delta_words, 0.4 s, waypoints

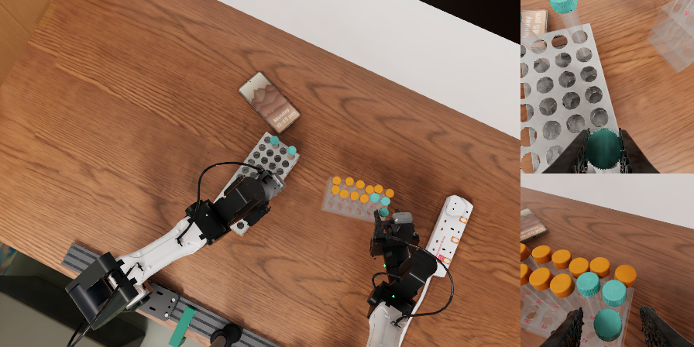R 291 1332 148, -7 40 91, 100 0 8, 38. L 9 1342 205, 50 76 41, 63 1 -78, 20. Camera 1470, 0 98 18, 100 0 0

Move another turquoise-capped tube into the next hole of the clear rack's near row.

R right 1 up 10 away 2 tipaway 1 open 1 L right 4 up 12 away 3 tipaway 1 tipright 1 close 5
